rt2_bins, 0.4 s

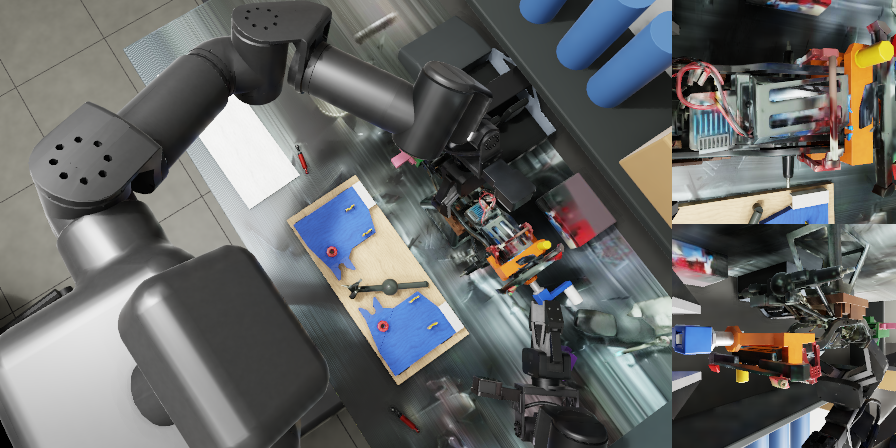R 482 -224 155, 60 80 3, -2 -2 100, 44. L 486 11 151, 0 -42 -91, -100 0 0, 107. Camera 157 -29 1026, 10 16 -98, 84 -55 0

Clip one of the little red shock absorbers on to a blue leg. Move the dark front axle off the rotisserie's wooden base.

0 99 131 113 107 147 150 126 114 147 158 139 124 118 5
